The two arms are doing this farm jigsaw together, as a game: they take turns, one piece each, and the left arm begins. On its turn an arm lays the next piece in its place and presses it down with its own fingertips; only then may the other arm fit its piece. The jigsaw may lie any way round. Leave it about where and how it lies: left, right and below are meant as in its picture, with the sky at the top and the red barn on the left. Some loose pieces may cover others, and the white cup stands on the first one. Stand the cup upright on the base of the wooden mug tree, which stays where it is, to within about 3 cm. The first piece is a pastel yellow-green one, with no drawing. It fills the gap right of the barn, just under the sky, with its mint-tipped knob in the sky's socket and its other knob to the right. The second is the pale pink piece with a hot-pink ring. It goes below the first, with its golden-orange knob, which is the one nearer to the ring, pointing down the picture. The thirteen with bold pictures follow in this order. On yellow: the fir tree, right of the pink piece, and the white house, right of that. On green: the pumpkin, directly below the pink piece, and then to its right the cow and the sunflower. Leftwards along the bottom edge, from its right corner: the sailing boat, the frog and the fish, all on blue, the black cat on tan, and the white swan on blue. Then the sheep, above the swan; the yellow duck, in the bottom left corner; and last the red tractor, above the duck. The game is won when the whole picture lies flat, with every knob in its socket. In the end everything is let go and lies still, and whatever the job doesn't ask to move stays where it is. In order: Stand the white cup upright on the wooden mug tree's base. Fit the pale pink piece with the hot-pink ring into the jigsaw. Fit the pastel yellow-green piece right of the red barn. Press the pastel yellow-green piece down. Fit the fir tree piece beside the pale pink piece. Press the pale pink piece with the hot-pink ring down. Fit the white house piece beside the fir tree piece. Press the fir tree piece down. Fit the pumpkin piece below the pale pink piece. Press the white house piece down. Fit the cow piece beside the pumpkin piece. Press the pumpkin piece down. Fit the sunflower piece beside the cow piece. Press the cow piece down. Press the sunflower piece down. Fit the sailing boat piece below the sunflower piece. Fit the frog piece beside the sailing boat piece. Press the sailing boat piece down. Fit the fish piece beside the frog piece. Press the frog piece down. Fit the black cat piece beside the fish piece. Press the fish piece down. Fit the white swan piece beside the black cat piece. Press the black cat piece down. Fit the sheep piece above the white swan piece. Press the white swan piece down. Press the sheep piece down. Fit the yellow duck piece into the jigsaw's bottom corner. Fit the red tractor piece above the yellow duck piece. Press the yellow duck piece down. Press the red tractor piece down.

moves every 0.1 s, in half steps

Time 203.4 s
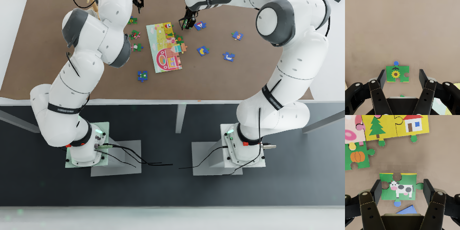C570 R526720465477597503493495600064e591609364 L453719484500600500600500503068e445633365

R474502488495476507490 L496498498
R474502488495476507490 L496498498
R475504490495478507490 L496498498
R476506491498482507490
R481506490497490505490
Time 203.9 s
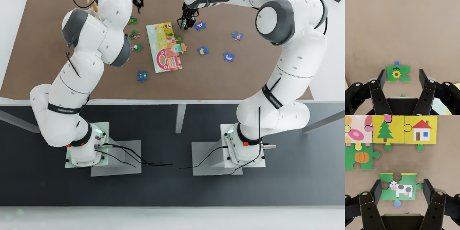C570 R524720464475597500480495598064e591611366 L452719484499600500600501502068e445633365

R486504491497494505490
R489502491498496504490
R489500491
R489498491
R492500491
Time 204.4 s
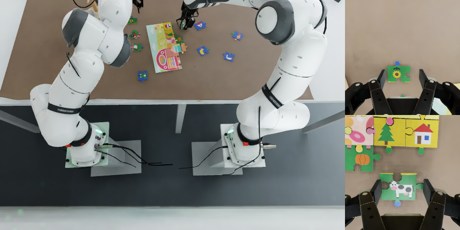C570 R522720464474597499478495598064e592611367 L452719484499600500600501503068e445633365

R496500493
R499502496
R500502494
R502502496
R502502496
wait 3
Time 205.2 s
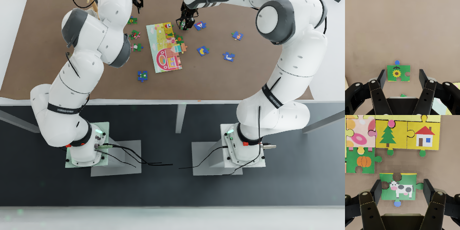C570 R522721463473596498478496598064e592611367 L452719483500600500600500503068e445633365

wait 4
R496498498502502496490 L495506488
R490500495501502492490 L492512475
R481502490501504483490 L489526467
R473506484503506473490 L489538464
R479504489503506473490 L490532474
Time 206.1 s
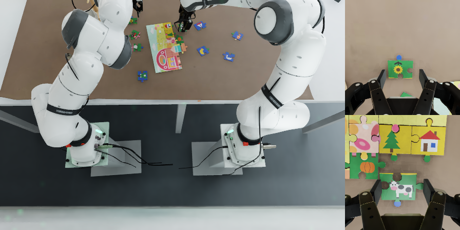C570 R519722460478597497478498598064e590611367 L451723478499600498600501504068e446632362

R478504493503506470490 L494530487
R482500497503508468490 L496526498
R493498507505508472490 L497516505
R488502508504508475490 L501512510
R491506511504506475490 L504508510
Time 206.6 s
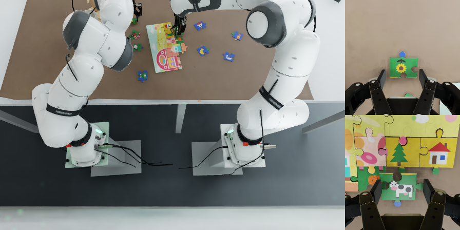C570 R515723457489599498479500598064e584612366 L449726476498600498600502504068e447631360

R496508514503506479490 L506508510504504496500
R495514518504506483490 L508508512504504496500
R496518522504506486490 L508508512504502496500
R499520523505506488490 L508508512
R499518523504504489490 L506508513
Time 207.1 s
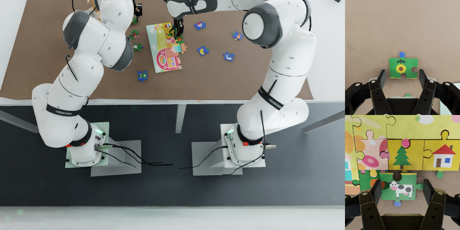C570 R514724455496600497480502598064e582613367 L450727476498600499600502503068e447631360

R499514523505504490490 L506508510
R500508524505504490490 L504508507
R501506523505504490490 L502508506
R501506523506504492490 L501506504
R500508521506504492490 L498506504
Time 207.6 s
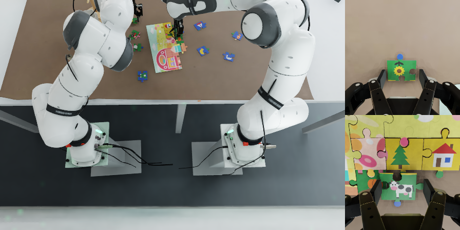C570 R514725456498600498481501598064e581613367 L450728477500600500600500503068e447631360

R497508518505504493490 L498506504
R496508511 L498506504
R498506510 L498506504
R501504507 L498504504
R501502507 L498504504
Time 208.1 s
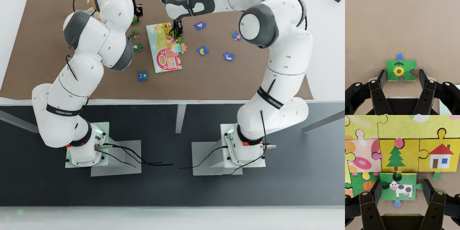C570 R514726457499600499482500598064e580615368 L450728477500600500600500503068e447631360

R502502506 L498502504
R501504504 L500502506
R500504503 L500502506
R500504503 L501502504
R499504501 L501502504
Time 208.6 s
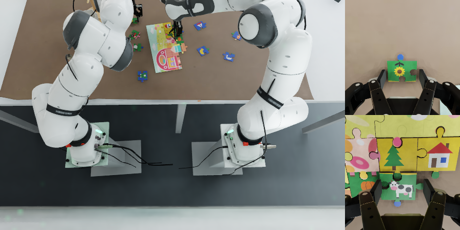C570 R514727458500600500482500598064e580615368 L450728477500600500600500503068e447631361

L501502504
L501500504
L501500504
L501500504
hold
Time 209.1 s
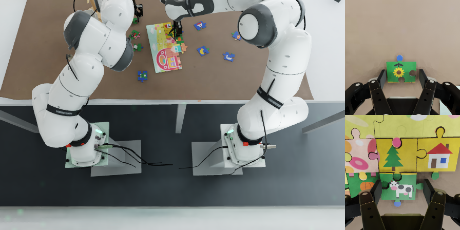C570 R514727458500600500482500598064e579615369 L451729477500600500600500503068e447632361

hold
hold
hold
hold
hold
R500500500500500500514 L500498497499500501480
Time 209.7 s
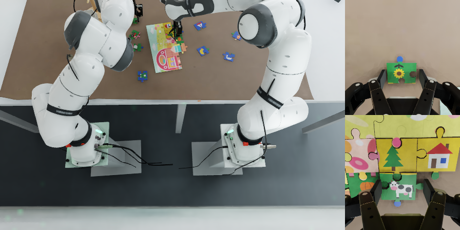C570 R514727458500600500482500598064e579615369 L450729478500600500600500502068e447632361

R500500500500500500509 L500498497499500501480
R500500500500500500509 L500498497499500501480
L496498493497500500492
L495500491497500500492
L495498491497500500492
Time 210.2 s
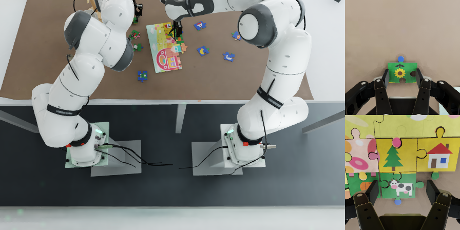C570 R514727458500600500482500598073e579615369 L450728478500600501600500502055e447632361

L495498491
L498498491
L498498491
L498498491
L498498491
L496498493
L498498494
L499498496
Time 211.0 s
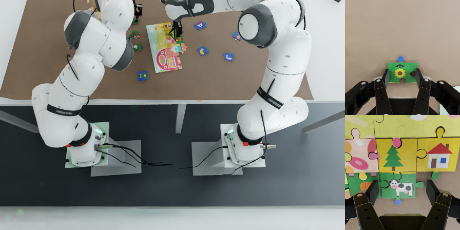C570 R514727458500600500482500598073e579615369 L450728478500600500600500503055e447632361

R500490500 L499498496
R500478500
R498474494 L499494496
R492472488 L499490496
R492478485499500501460 L500480497
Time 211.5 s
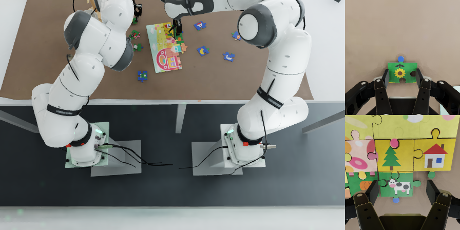C570 R513725459500600500482500598073e579615369 L450728478500600500600500503055e447632361

R497484484499500501460 L502472496
R500490484499500501460 L504464496
R501494486499500501469 L506458495
R502498485499500501485 L506466495
R502500485499500501493 L504474496
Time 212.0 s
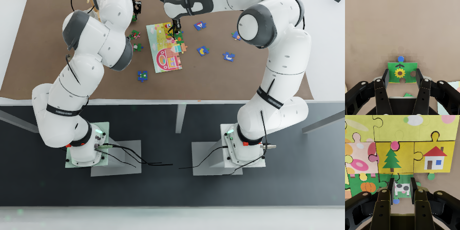C570 R512725459500600500482500598026e579615368 L450724478500600500600500503055e447631360

R502504485 L503484495
R502508485 L503490495
R501510486 L503490495
R502512487 L502490496
R501514489 L503490495
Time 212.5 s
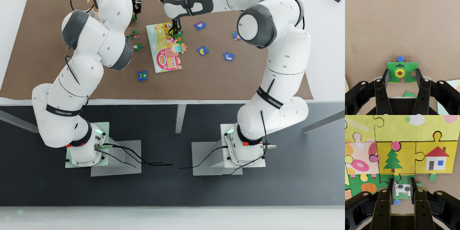C570 R512726458501600500482500598026e579615369 L450723478500600500600500502055e447630360

R501514489 L504492496
R502512487 L504496496
R504512486
R505514485 L501504499
R505516482 L500504500
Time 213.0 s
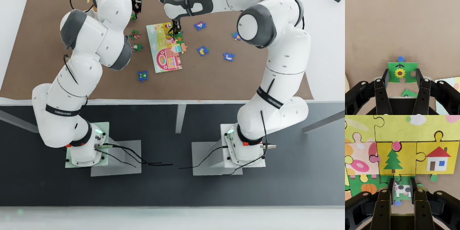C570 R512726458501600500482501598026e579616369 L450721477500600500600500502055e446629360

R507516481 L500504500
R508516479 L497504500
R508516479 L496502501
R508516479 L496502501
R508516479 L496502501
R508516479
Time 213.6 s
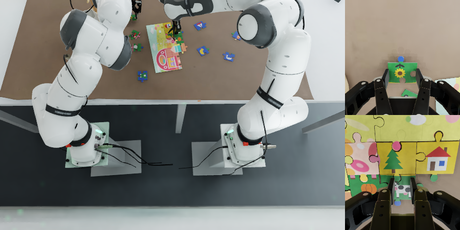C570 R512726458500600500482500598026e579615369 L450722477500600500600500502055e446629360

R508516479
R508516479
R508516479
R508516479
R508516479
R508516479
R508516479
R508516479
R508516479
R505502482 L506494500501504499490
R502486487 L511488501501508499490
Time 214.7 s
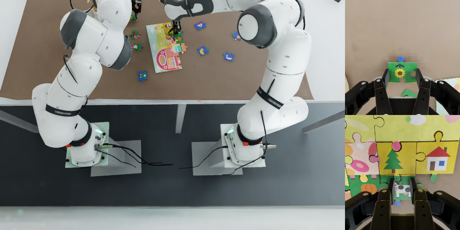C570 R512726458500600501482499598026e579615368 L450722477500600500600500502055e446629360

R502474490 L524486497504520496490
R501460492 L537486497505528493490
R517454483497498500500 L552488492506540492490
R533454474497494500500 L560492487506546489490
R558462460496490501517 L562496485506548489490
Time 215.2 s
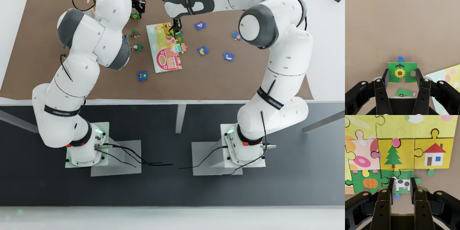C570 R514722458501600502482499598026e580613366 L458720477504600502598496482055e445627359

R580472445496484501517 L562496485505548488490
R577480442494484502517 L548498487504538489490
R580482437496484504505 L543498489504534489490
R581482434497482505500 L542498493504534489490
R585484430498482507500 L544498493502536487490
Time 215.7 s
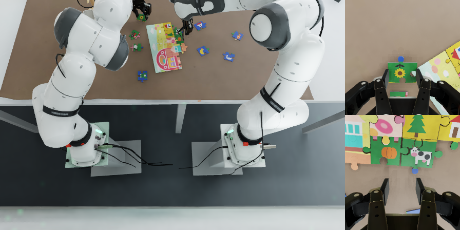C570 R528721452502600500474501596043e585606360 L467719475510599502591492458055e445625357

R591484428500480506518 L547500493501536486490
R594484428500480506518 L550500496502536485490
R594484428500480503517 L550498499502536485490
R592484429500480503500 L555496502501536483490
R592484429501482504500 L558496502501538483490
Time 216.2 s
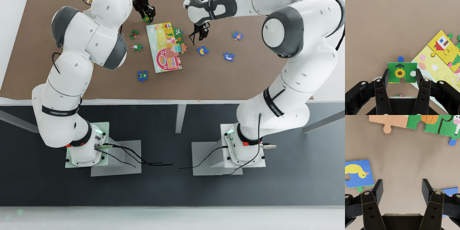C570 R544720444502600499463501593061e590599349 L475720472516599500578487439055e443624358

R581486434501482504500 L555496505500536484490
R582486436501482504500 L559498501497540484490
R585486436501482504500 L567498497494546481490
R579486441501484504500 L574498496491550481490
R576486447503486503500 L575500498491552481490e506550543
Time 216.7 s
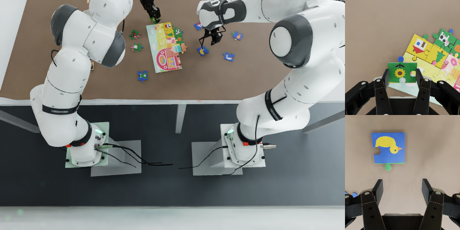C570 R559720435501600498455502589061e591595338 L485718470524597493557480420055e442625361

R558486457503488503500 L572504500493552483490e508560549
R543488464503490503500 L568514504494548487490
R526488472503492503500 L555522508495538491490
R516490478501496504500 L549526510495532494490
R510490484502496506500 L543524510495530494490
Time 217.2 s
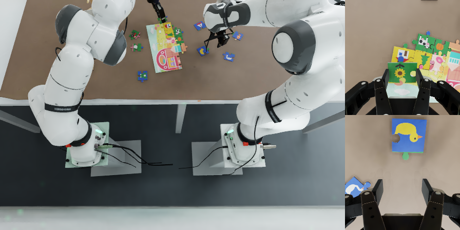C570 R565719432502600499451502587061e592593333 L495717468528595484534475409055e441630366

R507490486502498506500 L539522508493526493490
R508490488502498506500 L532520509495520494490
R508490488 L528520507495518494490
R509490489 L529520506493518495490
R506492492 L531520502493520495490
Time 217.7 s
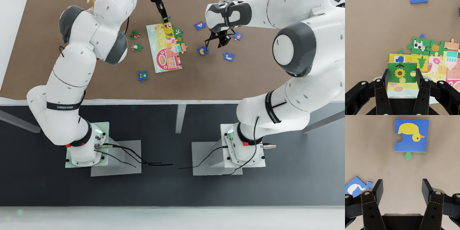C570 R566718431500600499451500587061e592593331 L498717468528594480524473407055e441634369

R500496494 L527520506495516497490
R497500497 L524524506496514496490
R494502500 L522524504496514496490
R494504502 L520524501495512497490
R496502504 L517522501495510497490
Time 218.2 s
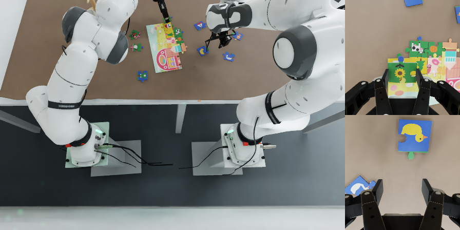C570 R566717430500600500450500587061e591593329 L501717468528593478518472406055e441638372

R497502503 L514522504495508497490
R498502504 L513522502495506497490
R498502504 L513520502495506497490
R498502504 L511520501495506497490
R498502504 L510520505
